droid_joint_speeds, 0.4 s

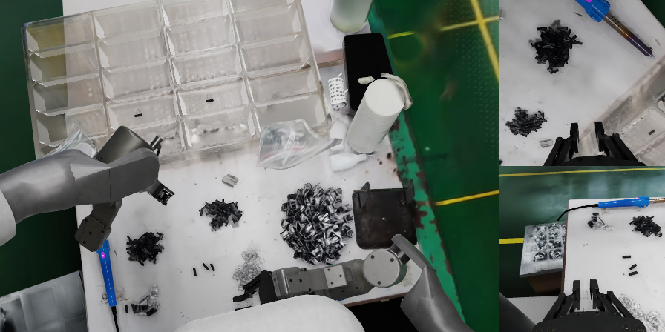R joints -20 26 -23 -98 -5 -10 58, 179 18 33, -1 93 -38, 100 1 0, 13. L joints -95 33 123 -98 65 -52 -24, 395 127 79, 8 -3 -100, 74 67 4, 22. Camera 105 17 1117, 28 -5 -96, -19 -98 0

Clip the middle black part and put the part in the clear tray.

[0.00, 0.00, 0.00, 0.00, 0.00, 0.00, 0.00, 0.81, -0.01, -0.15, 0.22, -0.46, 0.78, 0.00, 0.42, 0.71]
